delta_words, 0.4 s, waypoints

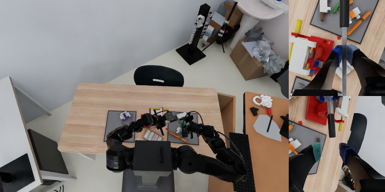R 209 1001 349, -55 64 54, -19 -72 67, 27. L 106 1036 358, 54 83 18, 28 2 -96, 7. Camera 1246, -2 88 47, 100 2 0

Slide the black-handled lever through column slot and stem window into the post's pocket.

R left 28 down 32 away 27 tipaway 2 ccw 2 tipright 2 close 1 L up 1 tipaway 0 close 7
